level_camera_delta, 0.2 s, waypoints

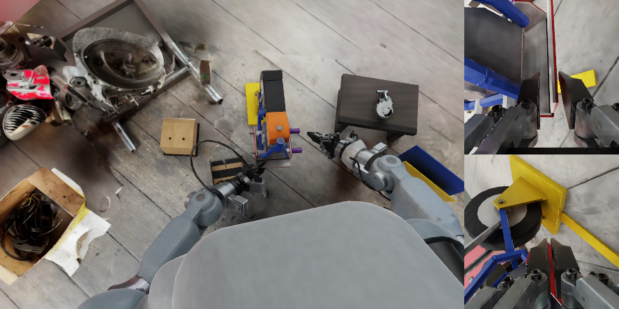R 267 1066 340, -59 56 57, 12 77 -63, 5. L 113 1079 236, 64 53 56, 4 71 -71, 17. Camera 1203, 0 97 24, 100 0 0

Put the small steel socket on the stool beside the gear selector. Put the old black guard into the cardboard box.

R513511487508485491499 L492493492500500500501
